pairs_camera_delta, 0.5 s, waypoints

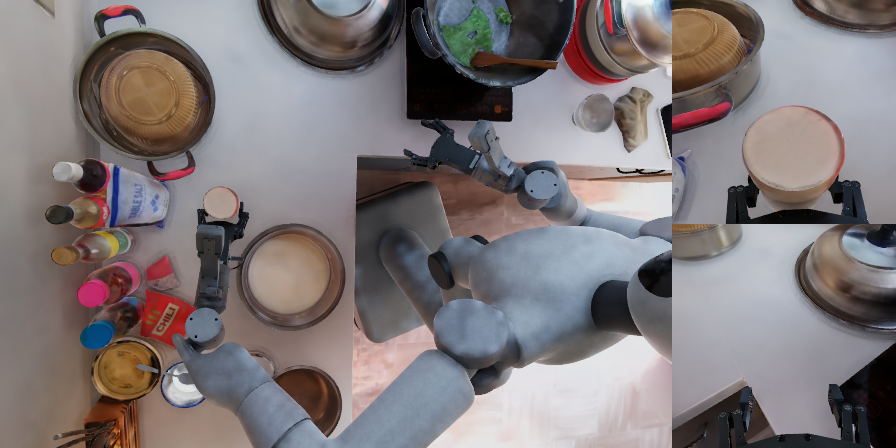R 181 -185 813, -82 -47 34, 52 -85 6, 69. L -237 -33 792, -2 -88 48, 99 6 16, 61. Camera 898, 20 6 -98

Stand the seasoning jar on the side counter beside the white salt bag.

R: position x=+0 y=-1 z=-1 rotation rx=+0.1 ry=+0.0 rz=+0.1 grip=+1 | L: position x=-69 y=+49 z=+34 rotation rx=+4.5 ry=-2.6 rz=-5.2 grip=-42
